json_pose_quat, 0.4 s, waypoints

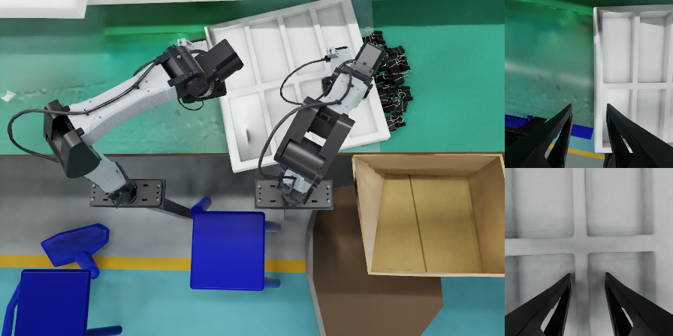R 293 -346 31, 40 9 -91, 21 -98 0, 48. L 245 -12 161, 37 9 -93, 22 -98 -1, 48. Camera -140 -198 1041, 20 8 -98, 2 -100 -7
{"right": {"position": [0.293, -0.346, 0.031], "rotation": [0.022, -0.972, -0.106, -0.210], "gripper": 0.048}, "left": {"position": [0.245, -0.012, 0.161], "rotation": [0.026, -0.976, -0.107, -0.190], "gripper": 0.048}}

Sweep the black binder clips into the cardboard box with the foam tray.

{"right": {"position": [0.292, -0.344, 0.029], "rotation": [0.026, -0.972, -0.106, -0.208], "gripper": 0.017}, "left": {"gripper": 0.050}}
